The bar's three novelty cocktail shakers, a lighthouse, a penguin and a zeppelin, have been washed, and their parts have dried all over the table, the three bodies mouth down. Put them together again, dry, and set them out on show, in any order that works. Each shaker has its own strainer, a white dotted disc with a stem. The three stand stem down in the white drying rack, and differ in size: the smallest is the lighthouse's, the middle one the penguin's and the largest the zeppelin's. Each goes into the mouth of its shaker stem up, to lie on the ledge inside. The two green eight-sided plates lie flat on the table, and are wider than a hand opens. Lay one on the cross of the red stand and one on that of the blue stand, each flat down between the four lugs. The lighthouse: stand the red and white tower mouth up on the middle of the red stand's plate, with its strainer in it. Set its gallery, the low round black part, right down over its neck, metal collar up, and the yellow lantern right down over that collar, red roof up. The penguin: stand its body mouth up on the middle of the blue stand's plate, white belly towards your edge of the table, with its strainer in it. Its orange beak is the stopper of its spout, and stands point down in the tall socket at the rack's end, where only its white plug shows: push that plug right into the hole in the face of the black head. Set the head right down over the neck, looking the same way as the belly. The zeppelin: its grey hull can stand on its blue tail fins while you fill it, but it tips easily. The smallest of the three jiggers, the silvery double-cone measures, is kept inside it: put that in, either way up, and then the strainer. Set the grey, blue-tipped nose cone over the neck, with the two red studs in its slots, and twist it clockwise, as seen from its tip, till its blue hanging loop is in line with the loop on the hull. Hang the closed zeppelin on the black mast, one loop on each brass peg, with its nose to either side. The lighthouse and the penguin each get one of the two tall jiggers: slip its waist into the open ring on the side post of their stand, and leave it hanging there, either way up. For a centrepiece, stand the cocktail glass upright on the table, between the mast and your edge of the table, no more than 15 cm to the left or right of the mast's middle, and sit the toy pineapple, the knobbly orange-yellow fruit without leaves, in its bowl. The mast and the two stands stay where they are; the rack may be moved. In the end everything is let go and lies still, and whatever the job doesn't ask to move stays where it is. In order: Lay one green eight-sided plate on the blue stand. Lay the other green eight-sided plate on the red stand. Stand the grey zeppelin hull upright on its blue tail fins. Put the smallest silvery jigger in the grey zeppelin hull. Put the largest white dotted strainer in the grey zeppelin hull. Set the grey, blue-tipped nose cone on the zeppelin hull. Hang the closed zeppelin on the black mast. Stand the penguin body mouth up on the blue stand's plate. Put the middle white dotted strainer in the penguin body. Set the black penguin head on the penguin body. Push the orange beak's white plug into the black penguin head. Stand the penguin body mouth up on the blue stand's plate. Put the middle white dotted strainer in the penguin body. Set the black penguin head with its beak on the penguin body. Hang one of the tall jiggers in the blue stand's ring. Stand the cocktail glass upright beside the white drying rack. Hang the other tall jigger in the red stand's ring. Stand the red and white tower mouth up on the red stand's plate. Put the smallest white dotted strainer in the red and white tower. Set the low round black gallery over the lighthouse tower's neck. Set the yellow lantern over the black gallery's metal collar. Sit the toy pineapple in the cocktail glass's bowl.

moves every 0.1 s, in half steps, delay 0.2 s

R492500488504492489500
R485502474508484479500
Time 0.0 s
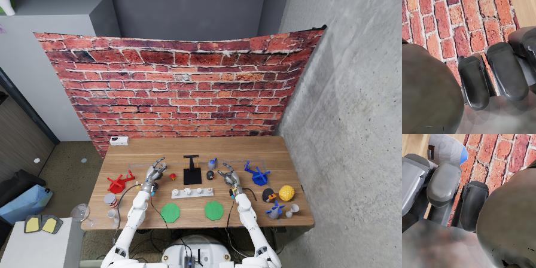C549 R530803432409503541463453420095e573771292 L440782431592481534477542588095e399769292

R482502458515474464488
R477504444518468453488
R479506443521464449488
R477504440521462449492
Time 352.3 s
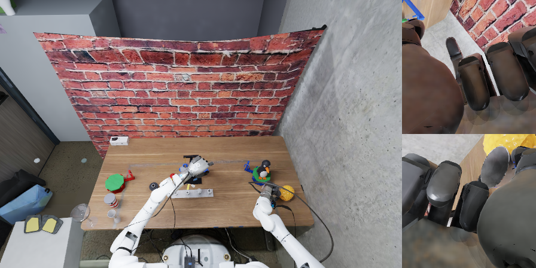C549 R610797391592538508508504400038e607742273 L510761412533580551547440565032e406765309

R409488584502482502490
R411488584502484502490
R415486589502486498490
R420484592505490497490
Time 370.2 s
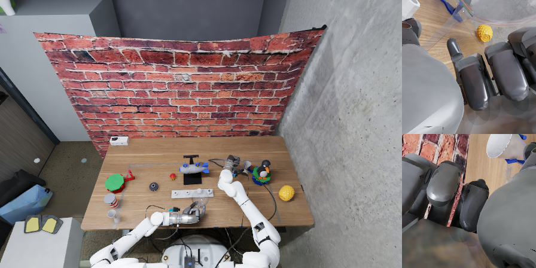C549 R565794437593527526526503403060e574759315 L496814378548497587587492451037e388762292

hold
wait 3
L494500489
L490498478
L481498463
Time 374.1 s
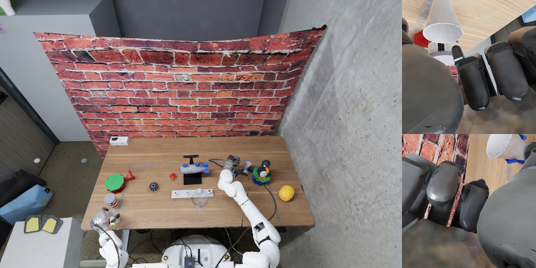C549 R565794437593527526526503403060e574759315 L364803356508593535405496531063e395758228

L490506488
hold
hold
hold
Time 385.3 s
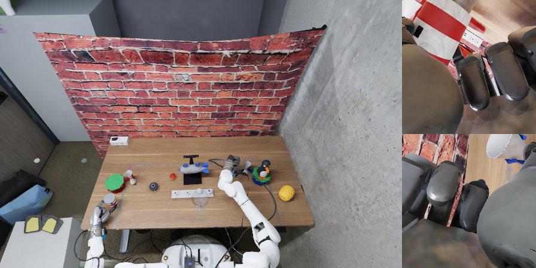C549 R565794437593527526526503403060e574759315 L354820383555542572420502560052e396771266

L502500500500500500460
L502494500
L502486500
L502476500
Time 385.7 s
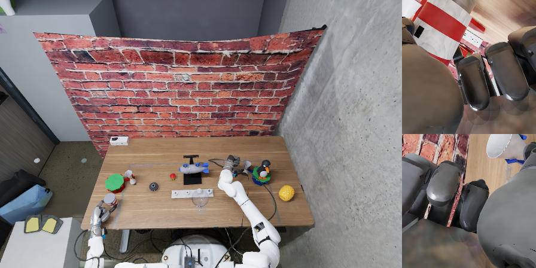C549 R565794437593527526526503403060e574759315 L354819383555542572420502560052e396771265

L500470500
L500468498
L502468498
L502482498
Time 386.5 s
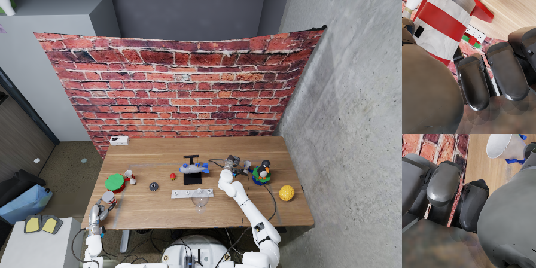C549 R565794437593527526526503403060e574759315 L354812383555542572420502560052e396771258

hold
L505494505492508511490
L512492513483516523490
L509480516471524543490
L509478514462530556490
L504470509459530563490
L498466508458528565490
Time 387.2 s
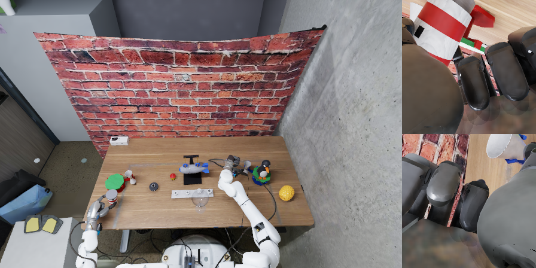C549 R565794437593527526526503403060e574759315 L356811385550569552431496572052e389765255

L491462504462524566490
L485458501464520566490
L473458501466516569490
L465454503471516572490
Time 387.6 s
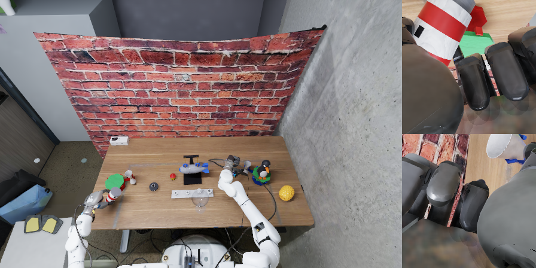C549 R565794437593527526526503403060e574759315 L353805386516597520447491584052e377753253

L453460511477516575490
L446470514480516576490
L441478521486516577490
L438482526488516577490
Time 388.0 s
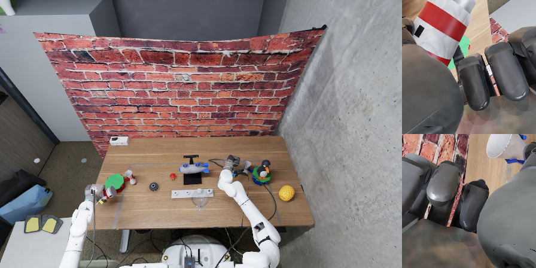C549 R565794437593527526526503403060e574759315 L342797387464593504464482591052e368741257

L444488534493518576490
L447492538497520575490
L463496541501524574490
L476498546503526574490
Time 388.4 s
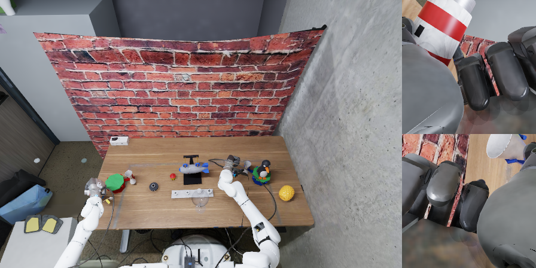C549 R565794437593527526526503403060e574759315 L329792394420559508489472595052e365735264

L498498551506530573490e518546532
L514498552506532571490e525556530
L535500548505534566490
L547498548505536566490
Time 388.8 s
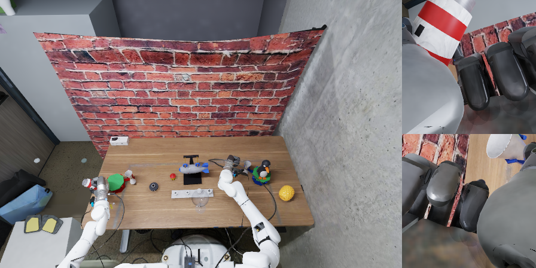C549 R565794437593527526526503403060e574759315 L328790404405509530526472592052e367740272

L570508547503540564490
L585520544502542560490
L575524534499532543490
L552520523498522528490
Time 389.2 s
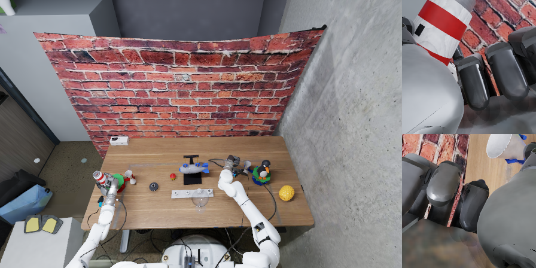C549 R565794437593527526526503403060e574759315 L343790414424466556562490578052e372748278

L524504513499512514490
L505500505
hold
hold
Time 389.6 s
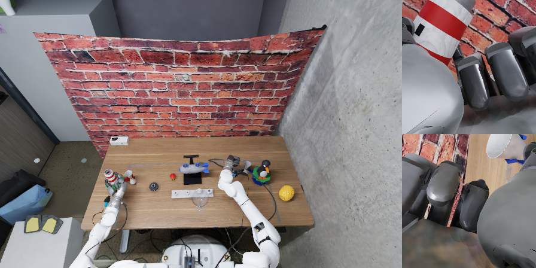C549 R565794437593527526526503403060e574759315 L350793417434458563570498572052e375751282

hold
L498506500
L498512500502500502490
L500512500
L500512498502500500490
L500512500
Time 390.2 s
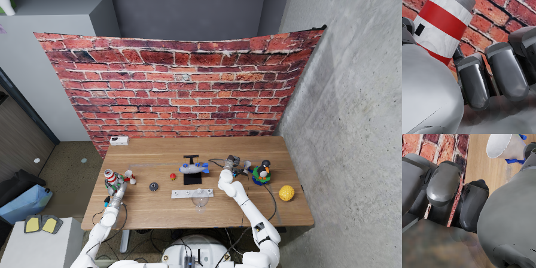C549 R565794437593527526526503403060e574759315 L350795417435457563570499571052e376752283

L500514500e504500519
L500508500e500496518
L500506500
L500506500
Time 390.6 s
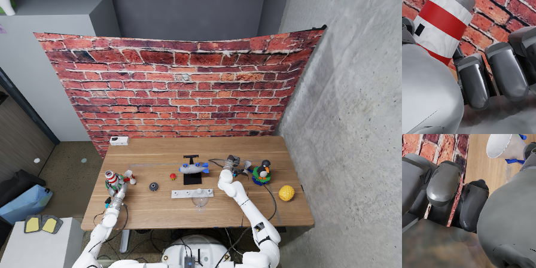C549 R565794437593527526526503403060e574759315 L350796417435457563570498571052e377753285

L500506500
L502504500502500500530
L500502500502500500530
L500500500500500500522
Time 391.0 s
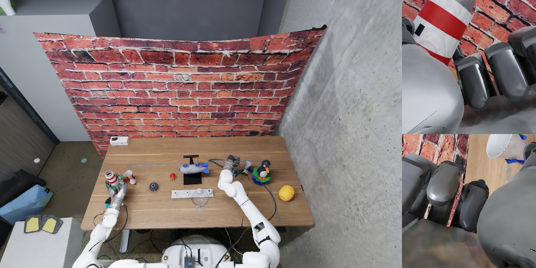C549 R565794437593527526526503403060e574759315 L350797417435456563570498571053e377753286

Le497494505
hold
hold
hold
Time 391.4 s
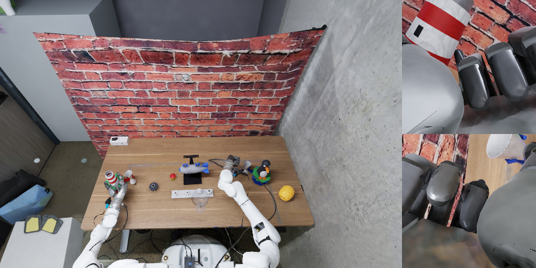C549 R565794437593527526526503403060e574759315 L350797417435456562570498571076e377753287

hold
hold
hold
hold
hold
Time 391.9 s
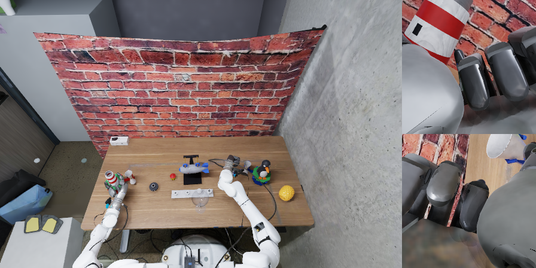C549 R565794437593527526526503403060e574759315 L350798417435456563570498571076e377753287

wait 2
R478506498490492510500 L509504494
R458514496479486522500 L517508487
R432508484468476534500 L528522473
R416506471458468545500 L534530464
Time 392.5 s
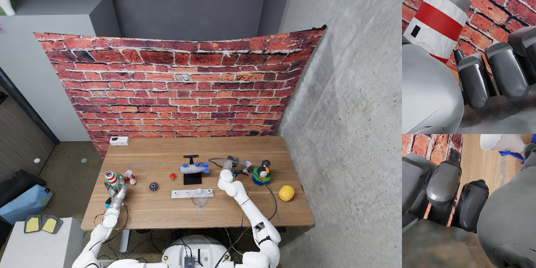C549 R561796436590533527530499404060e574758316 L351797416435456562570498572076e377753286

R415496454461464543494 L537532457500498492500
R426490444463464539494 L536526452501494486500
R430494433467466534495 L526510454505486466500e485486472
R432496431471468531500 L515496458506480448500e483482474
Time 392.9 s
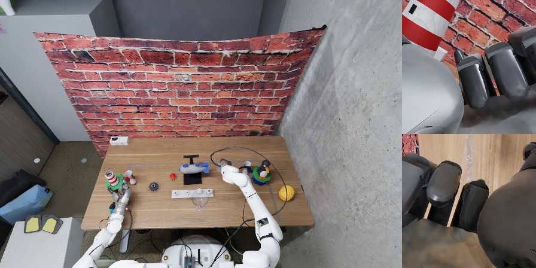C549 R540800425563571532558484420057e577754319 L358802408432459560568494573076e375753281

R425508440476474530500e508484510 L516488471506480442500
R416520450476480530500e497488516 L515486478506480440500
R404526462475486534500 L511480488507478438500
R396526471474492538500 L512478492505480438500
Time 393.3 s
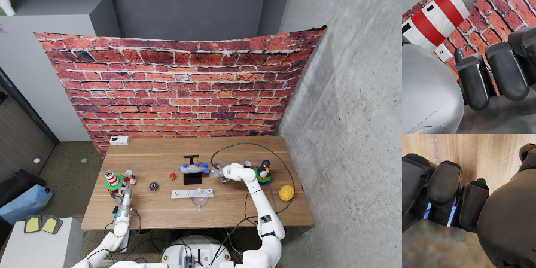C549 R523801411538589526576486437054e577751322 L359800401412488545546466582076e373750276

R395534474473498541500 L518476500502482439500
R397542477471502543500 L520474504502482439500
R420544480475506532500 L531472508499486436500
R444540484481506523500 L537472510497488436500
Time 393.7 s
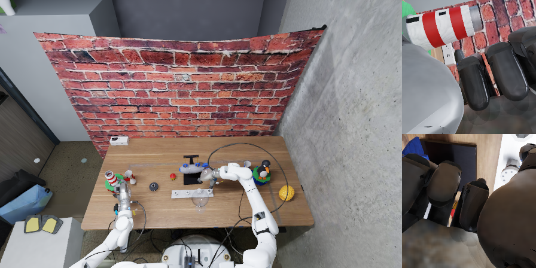C549 R501807406509599509580498441054e570752325 L361797401410530531514451586076e370745274

R473522492489504512500 L549468512492490439500
R495512495 L555470511488492438500
L564464509486496440500
L568462508483498441500e495488497
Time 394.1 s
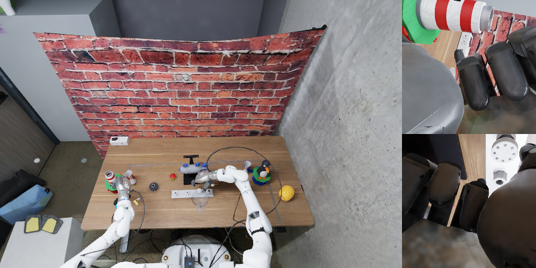C549 R494812404499600501579501438054e565754326 L368794401427566521486457589076e367740275

L577462503482502439500e501506494
L578462500482502439500
L577462495482500439500
L578466496482500439500
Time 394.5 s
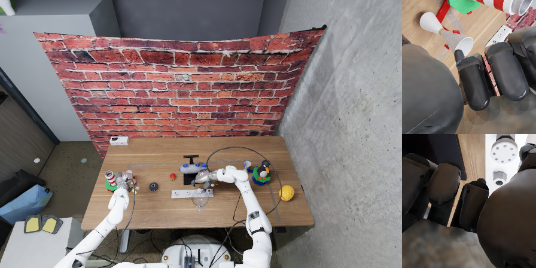C549 R494812404500600501579501438054e565754326 L385789401469595506470484594076e366737275

L574470497484500440500
L572474496484498438500
L570482496482496437500
L566484497482494437500
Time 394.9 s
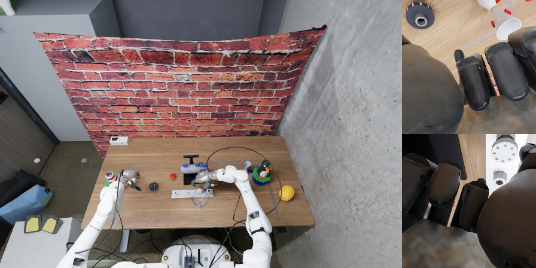C549 R494812404500600501579501438054e565754326 L403784398514599491470512595076e368742278

L564488499482494437500
L564490499482492437500
L559494500480492439500
L557496499478492438500
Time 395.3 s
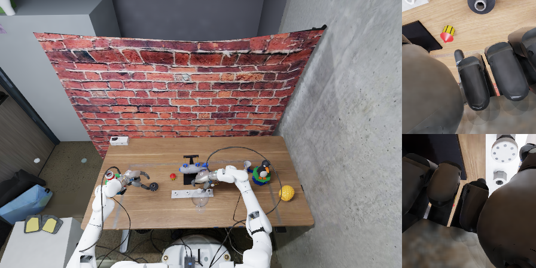C549 R494812404500600501579501438054e565754326 L418782397556580480478538590076e374751281

L555498501476492438500
Re508494502 L555498501474492439500
Re508494502 L553500501473492441500
R504502501 L555500501474492439500
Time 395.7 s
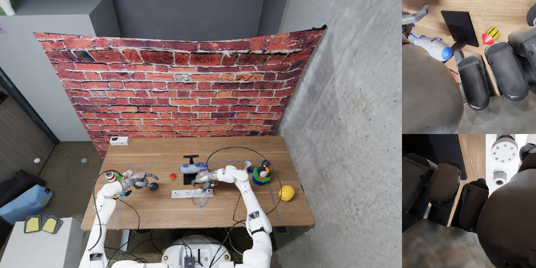C549 R494812404499600500579501438054e565753326 L430781396585544472496559581076e383760284

L551504498472494439500
L549504498469496441500e541526510
L547502499469496443500e539522510
L547506497467498442500
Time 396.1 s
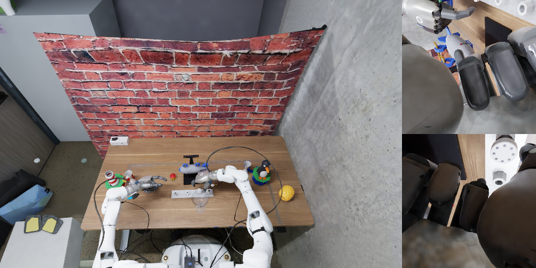C549 R494812404500600501579501438054e566753326 L441780395596498471522570568076e393767287

L548506495467500442500
L548504495467500442500
L546502495467502440500
L544504493467504440500
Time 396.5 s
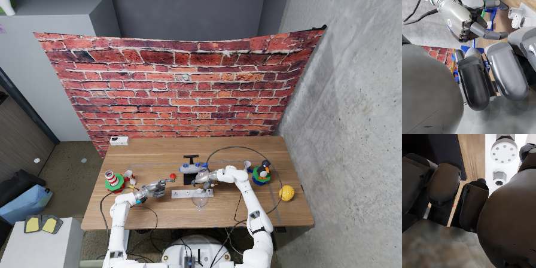C549 R494812404500600501579501438054e566753326 L451780394586454477551569551076e402772289

L534504495473504454500e529510506
L527504497480502467500e516504503
L515506499491502486500
L506506499
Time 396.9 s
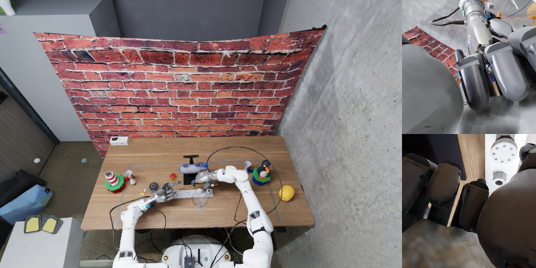C549 R494812404500600501579501438054e566753326 L458779393564424487574556538076e409774290

hold
hold
hold
hold
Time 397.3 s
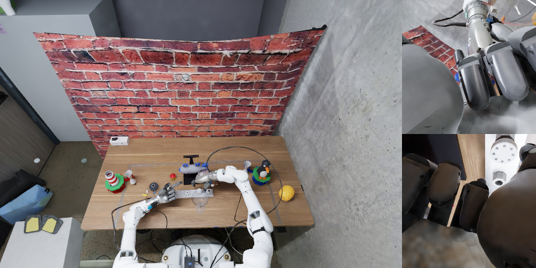C549 R494812404500600501579501438054e566753326 L459780393562423488575555537076e409774290

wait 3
R501516496500502500500
R499532494500504500500
R502538490
R501532494
R501524496
R501518496
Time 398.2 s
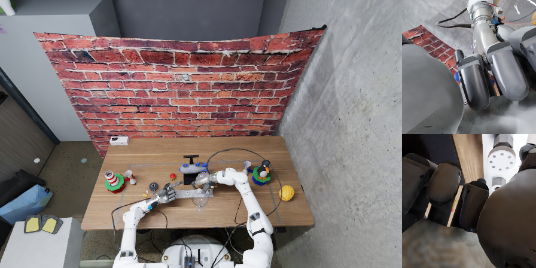C549 R494817404499600501577501437054e566755325 L459780393562423488575555537076e409774290

R498508498500500500460
R501506496500500500460
R500504498500500500475
R500504498500500500476
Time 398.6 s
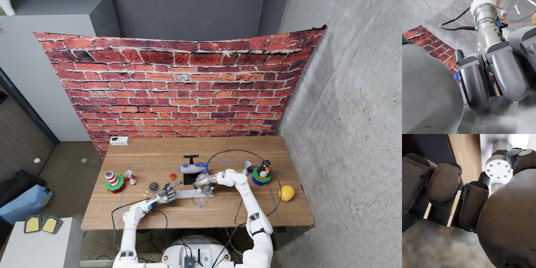C549 R494819403499600501577501437028e566755325 L459780393562423488575555537076e409774290

R500504498500500500476
R500496498
R500488498
R500472500
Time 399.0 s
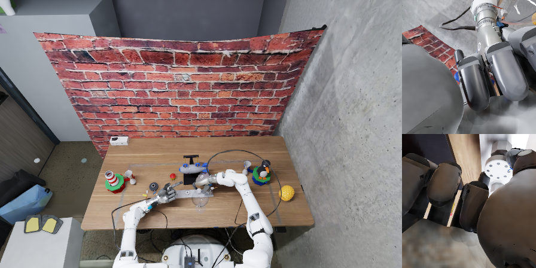C549 R494819403499600501577501437028e566755324 L459780393562423488575555537076e409774290

R500460500
R500454502
R500456502
R502472502
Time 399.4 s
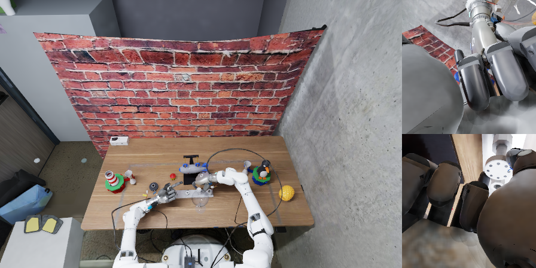C549 R494812403499600501578501437028e567755324 L459780393562423488575555537076e409774290

R502488502
hold
hold
hold
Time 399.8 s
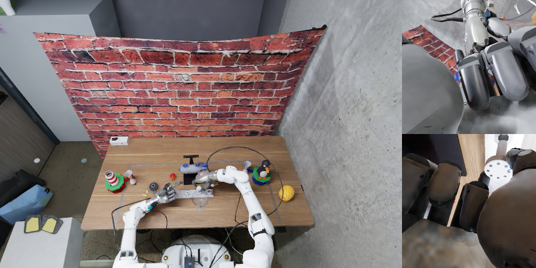C549 R494809403499600501577501437028e568755324 L459780393562423488575555537076e410775290

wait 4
R504488511513496498490 L501496506501494504489
R510476520525494497490 L502492513504490509489
R507458528542488494490 L496490542506490509469
R500448529555482493490 L490492571506490509473
R487444514558474494490 L479518534500498500490
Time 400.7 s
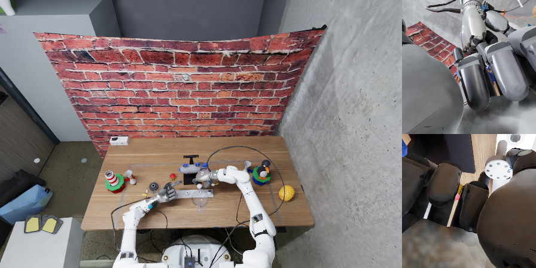C549 R496805407502598518580510441028e571755322 L459779397566426489571557541050e410774291

R480446498557470491490 L471546480493506493500
R468452485555468491490 L476556456489510492500
R459454481553468490490 L483538456493510493500
R448460475553466492490 L493518474497504495500
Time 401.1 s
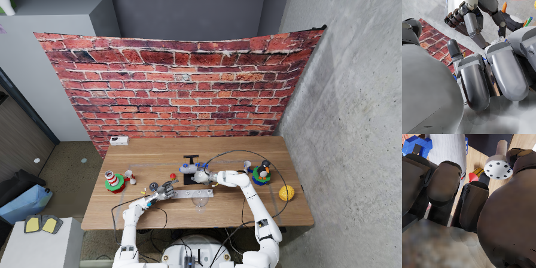C549 R493795410500585553589524462028e576756317 L455784399565424489572556540038e409773295

R437466471552464494490e529496477 L495510493e482494496
R434474462550464494490 Le482492500
R435478458550464494490 L500506498
R437480446548460495490 L502504498
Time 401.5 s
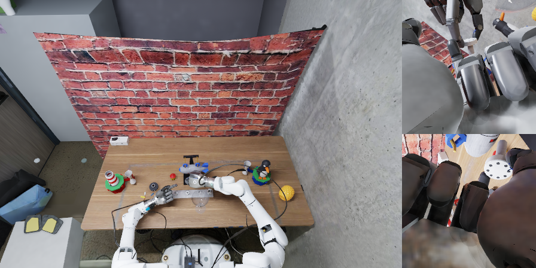C549 R481785406486554583596528498028e582756312 L453787394562422489575554537038e407772295

R441482439546460493490
R447488430547458491490
R449490422545456491490
R461500429532464492490
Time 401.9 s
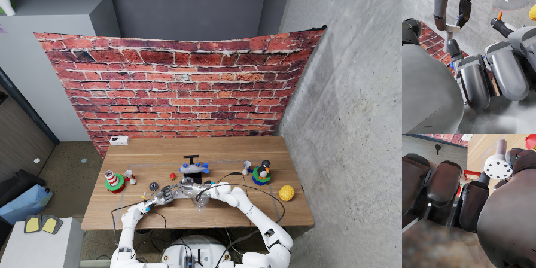C549 R470779396463523590592517534028e586755308 L454787394562422489575555537038e406772295

R471504443522472494490 Le485494503
R486504471511486496490 Le485494503
R494504491 L502504498
hold
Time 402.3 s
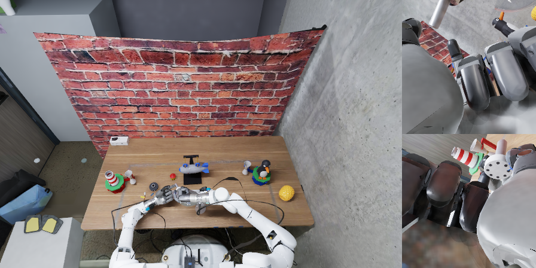C549 R464779385446510584584506553028e588754307 L454787394562423489575555537038e405772294

L498498502
hold
hold
hold
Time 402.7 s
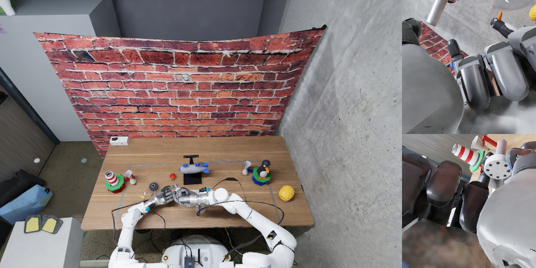C549 R464779385446510584584506554028e589754307 L454787394562422489575555537038e405771294

hold
hold
hold
L514484503498510508500
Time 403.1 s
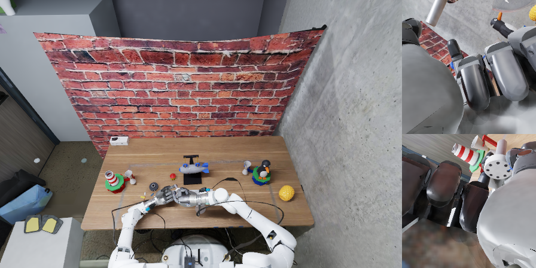C549 R464779385446510584584506554028e588754307 L454787394562422489575555537038e404771295

L527470506495520513500
L528462504500514510500
L523468499501506504500
L515482495
L509490496
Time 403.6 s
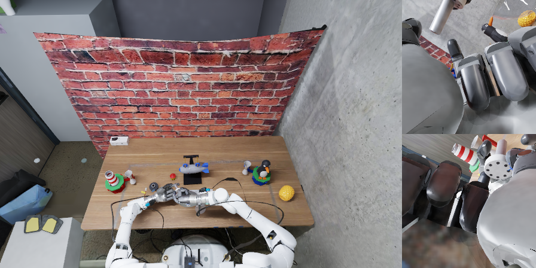C549 R464780385446510584584506554028e588754307 L458782395566426485574560529038e402769297

L502494498500500500464
L500498498500500498464
L500498498500500498494
L500500498500500500494
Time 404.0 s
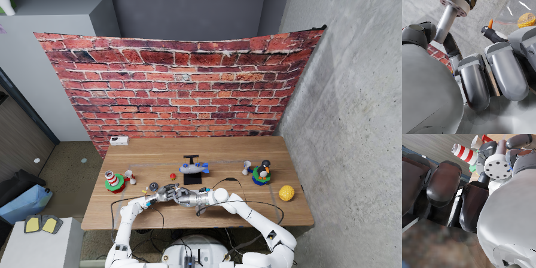C549 R464780385446510584584506554028e588754307 L459781394566426485574561529010e402770296

L500498498500500500494
L500498500
hold
hold
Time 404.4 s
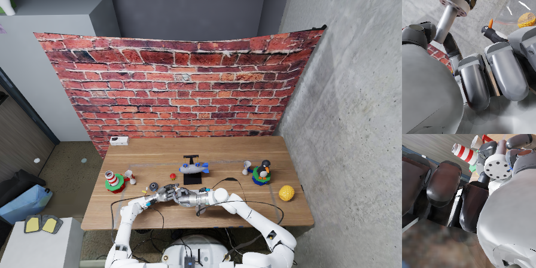C549 R464780385446510584584506554028e588754307 L459781394566427485574561529010e402770295

hold
R502500500500500500527
R502500500500500500527
R502500500500500500520
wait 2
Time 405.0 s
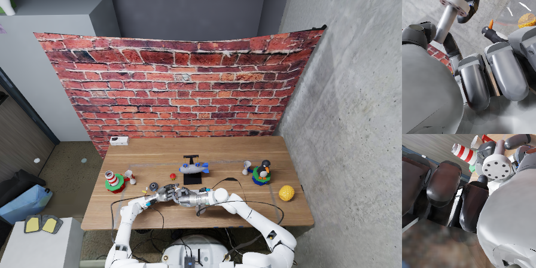C549 R464780385446510584584505554048e589753307 L459780394566426485574560529010e402770296

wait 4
R506498489
R512498480
R519496465 L489498506503496505494
R526494454 L475496513508494512494
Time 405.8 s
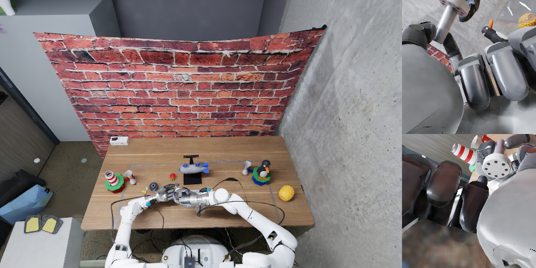C549 R465779384446510584584506554049e590753306 L459780394566426485574560529010e401769296

R526494450 L447490522514488519494
R524494452 L429486528520482524494
R492480468496502507500 L419482528521482527494
R462468484495506515500 L419484526519482526494
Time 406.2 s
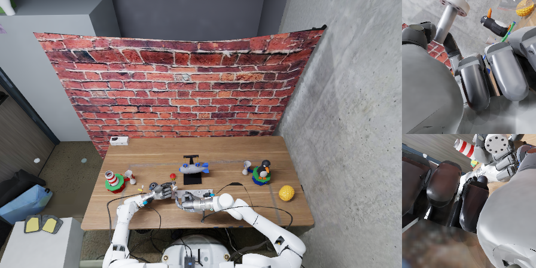C549 R470778375446510584584506553049e595751300 L451779399575436485564566540010e398768295

R438456493492508519500 L419484526519482528494
R427454495490508520500 L420484522519484528494
R420460504485514523500 L420480522519484528494
R418472514479518522500 L420480522519482528494
